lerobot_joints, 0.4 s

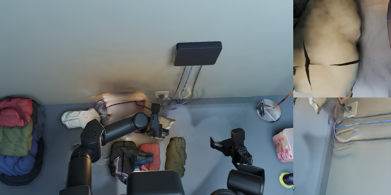R joints 23 -13 -28 -152 0 71 42, 350 -333 223, 77 21 -60, 26 -96 1, 107. L joints -62 11 -94 -64 135 32 57, 413 -35 -2, 5 -9 -99, -10 -99 9, 105. Camera 42 19 1328, 41 0 -91, 0 -100 0
{"right_j1.pos": 23.3, "right_j2.pos": -12.9, "right_j3.pos": -28.0, "right_j4.pos": -152.2, "right_j5.pos": 0.2, "right_j6.pos": 71.2, "right_j7.pos": 41.9, "right_grip.pos": 100, "left_j1.pos": -62.0, "left_j2.pos": 10.8, "left_j3.pos": -94.2, "left_j4.pos": -63.8, "left_j5.pos": 134.7, "left_j6.pos": 31.8, "left_j7.pos": 56.9, "left_grip.pos": 98}

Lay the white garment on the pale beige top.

{"right_j1.pos": 23.3, "right_j2.pos": -12.9, "right_j3.pos": -28.0, "right_j4.pos": -152.2, "right_j5.pos": 0.2, "right_j6.pos": 71.2, "right_j7.pos": 41.9, "right_grip.pos": 100, "left_j1.pos": -61.0, "left_j2.pos": 11.9, "left_j3.pos": -91.7, "left_j4.pos": -66.1, "left_j5.pos": 134.3, "left_j6.pos": 32.2, "left_j7.pos": 59.4, "left_grip.pos": 57}
